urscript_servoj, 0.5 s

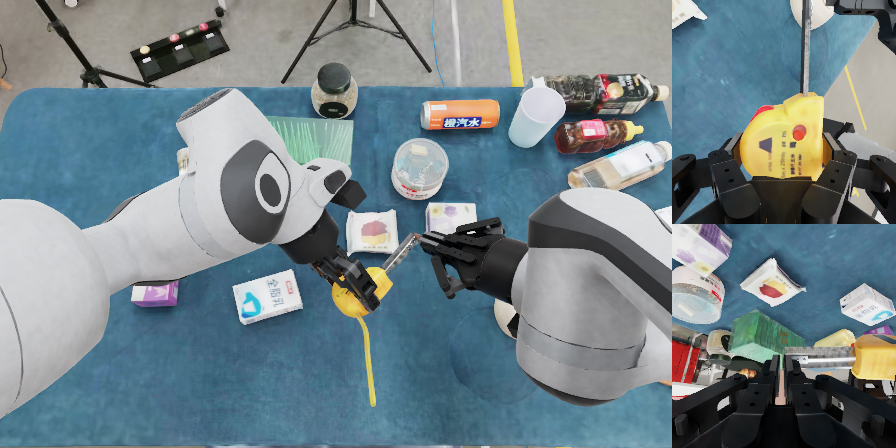R joints 37 -11 -30 -152 87 148 7, 470 -117 214, 41 65 -64, -85 53 0, 4. L joints -1 5 -17 -135 -44 120 -1, 390 -17 183, -35 -55 -76, -41 -64 65, 66. Camera 235 -21 839, 36 7 -93, 15 -99 -1
servoj([0.6376, -0.1851, -0.5185, -2.6532, 1.5115, 2.5787, 0.1257]) # right
rq_move(242) # right
servoj([-0.0245, 0.0924, -0.2977, -2.3511, -0.7760, 2.0922, -0.0249]) # left
rq_move(58) # left

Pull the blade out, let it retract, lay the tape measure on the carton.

servoj([0.6762, -0.3625, -0.4303, -2.8066, 1.5985, 2.7165, 0.1216]) # right
rq_move(197) # right
servoj([-0.0249, 0.0924, -0.2981, -2.3510, -0.7760, 2.0930, -0.0299]) # left
rq_move(178) # left
